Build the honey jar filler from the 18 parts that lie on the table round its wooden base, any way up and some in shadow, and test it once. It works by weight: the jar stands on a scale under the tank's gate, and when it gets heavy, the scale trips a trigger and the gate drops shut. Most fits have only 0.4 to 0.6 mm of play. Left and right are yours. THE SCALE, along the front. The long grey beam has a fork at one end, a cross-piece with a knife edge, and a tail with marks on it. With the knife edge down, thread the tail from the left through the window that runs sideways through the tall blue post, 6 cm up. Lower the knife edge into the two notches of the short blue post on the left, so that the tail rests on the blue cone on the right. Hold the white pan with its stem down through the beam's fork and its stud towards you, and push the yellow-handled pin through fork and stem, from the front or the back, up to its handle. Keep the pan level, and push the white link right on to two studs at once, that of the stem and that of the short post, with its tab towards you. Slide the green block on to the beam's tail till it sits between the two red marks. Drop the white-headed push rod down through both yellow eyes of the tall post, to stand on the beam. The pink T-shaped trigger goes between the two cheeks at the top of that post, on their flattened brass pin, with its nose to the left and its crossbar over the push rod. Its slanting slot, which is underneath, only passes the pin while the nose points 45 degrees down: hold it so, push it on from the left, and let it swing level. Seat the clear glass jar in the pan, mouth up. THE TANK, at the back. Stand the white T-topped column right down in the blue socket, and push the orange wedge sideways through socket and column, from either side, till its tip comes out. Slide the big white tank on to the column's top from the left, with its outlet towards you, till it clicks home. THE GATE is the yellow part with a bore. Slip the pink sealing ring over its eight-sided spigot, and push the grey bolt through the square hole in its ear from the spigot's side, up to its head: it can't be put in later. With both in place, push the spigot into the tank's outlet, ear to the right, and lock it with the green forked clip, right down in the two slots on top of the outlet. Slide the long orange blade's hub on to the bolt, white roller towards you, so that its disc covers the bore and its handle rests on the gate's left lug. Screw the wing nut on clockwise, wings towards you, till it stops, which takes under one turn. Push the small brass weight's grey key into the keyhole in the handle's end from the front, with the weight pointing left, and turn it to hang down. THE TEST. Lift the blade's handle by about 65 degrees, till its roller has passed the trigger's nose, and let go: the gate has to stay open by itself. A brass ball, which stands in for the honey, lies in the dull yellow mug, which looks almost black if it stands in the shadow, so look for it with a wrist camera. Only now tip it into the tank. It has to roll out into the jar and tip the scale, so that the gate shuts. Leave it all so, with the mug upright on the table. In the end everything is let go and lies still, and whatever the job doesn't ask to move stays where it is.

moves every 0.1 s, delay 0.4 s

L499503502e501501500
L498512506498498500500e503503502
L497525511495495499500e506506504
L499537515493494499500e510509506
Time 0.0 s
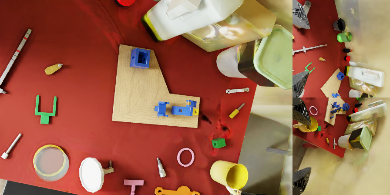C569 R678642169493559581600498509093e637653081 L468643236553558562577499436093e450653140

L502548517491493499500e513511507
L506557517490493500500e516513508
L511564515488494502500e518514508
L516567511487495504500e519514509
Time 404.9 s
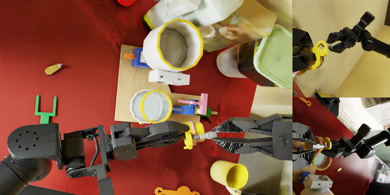C569 R597651230431573499482485597015e670577154 L588661232593468518536575445010e463659178

R498504498
R498504498
R499504498
R499504498
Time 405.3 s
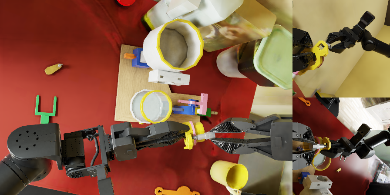C569 R596652230431573499482485597015e670577154 L588660232593468518536575445010e463659178

R498504497
R497504497
R500500500
hold
hold
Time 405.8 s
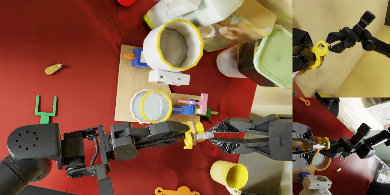C569 R596652230432573499483485597015e670577155 L588661232593469518536575445010e463659178

hold
hold
R499502499
R498502499
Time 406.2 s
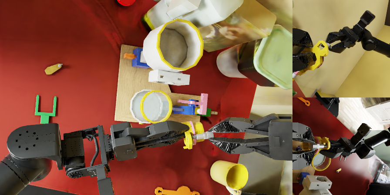C569 R596652230432573498482485597015e670577155 L588661232593469518536575445010e463659178

R500500500
hold
R501500500
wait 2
R501500500
R502500500
R503500500
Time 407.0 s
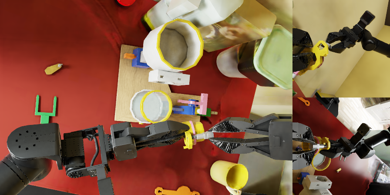C569 R596652230431573499482485597015e670577155 L588661232593468518536575445010e463659178

R504500500
R505500501
R505499501
R504500501
R503500501
R502500500
R502500500
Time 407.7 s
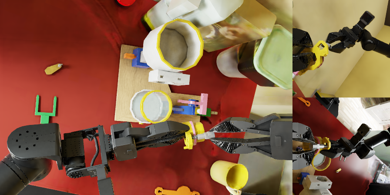C569 R597651230431573498482486597015e670577155 L588660232593468518536575445010e463659178

R502500501
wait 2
R502501500
R502502499
R502502498500499500490
R500502497
R500503497
R499503497
R497503497
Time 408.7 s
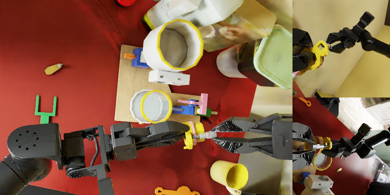C569 R598651230432573499482485597015e670577154 L588661232593469518536575445010e463659178

R496502497
R496502497
R496502497
R496502497
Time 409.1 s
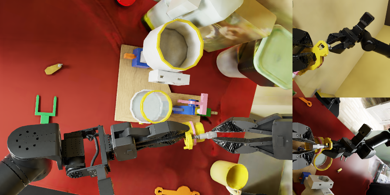C569 R598652230432573499482485597015e670577154 L588661232593469518536575445010e463659178

R495503497
R495503497
R495503497
R495503497
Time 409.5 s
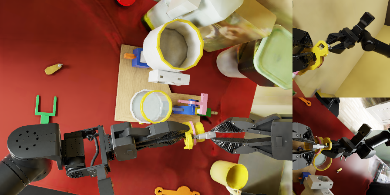C569 R597652230431573499482485597015e670577154 L588661232593469518536575445010e463659178

R495503497
R495502496
R495502496
R500500500500500500490
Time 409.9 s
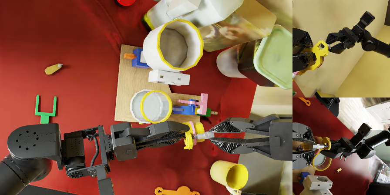C569 R596652229432573499482485597015e670577154 L588661232593469518536575445010e463659178

hold
hold
hold
R499501499
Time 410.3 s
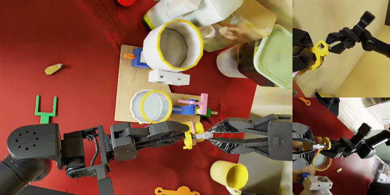C569 R596653230432573499483485597015e670577155 L588661232593469518536575445010e463659178

R498501499
R497501499
R496501499
R500500500
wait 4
R500500500
R501500500
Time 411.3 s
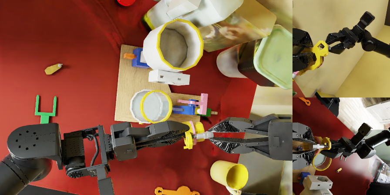C569 R596653230432573499483485597015e670577155 L588660232593469518536575445010e463659178

R502500501
R502499501
R502499501
R502499500
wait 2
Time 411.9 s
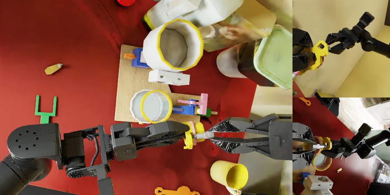C569 R597653230432573499482485597015e670578155 L588660232593468518536575445010e463659178

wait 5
R500499500498500500490
R500498499496499499490
R499498498496499499490
R497498499
R497499500
R496500500
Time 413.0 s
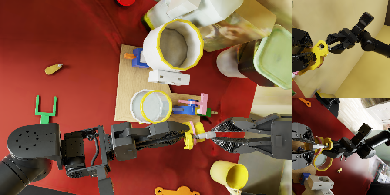C569 R598652229432573497482488598015e670577155 L588660232593468518536575445010e463659178

R496500500
R495500499
R495500498
R494500498
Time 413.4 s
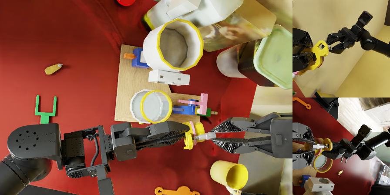C569 R598652229432573496482489598015e669577156 L588660232593468518536575445010e463659178

R495500499
R495500499
R495500499
R495500499
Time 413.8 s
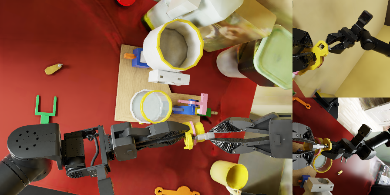C569 R597653229432573496482489598015e669577156 L588660232593468518536575445010e463659178

R495500499
R495500499
R495500499
R495500499
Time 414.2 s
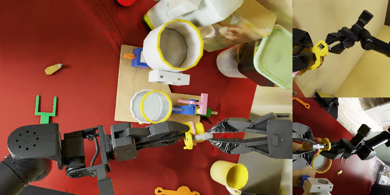C569 R596653229432573496482489598016e669577156 L588661232593468518536575445010e463659178

R495500499
R495500499
R495500499
R495500499
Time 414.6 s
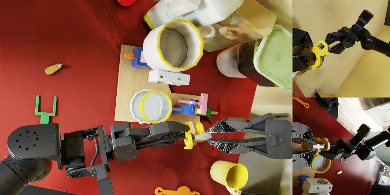C569 R595653229432573496482489598016e669577157 L588660232593468518536575445010e463659178

R496500499
R496500499
R496500499
R496500499
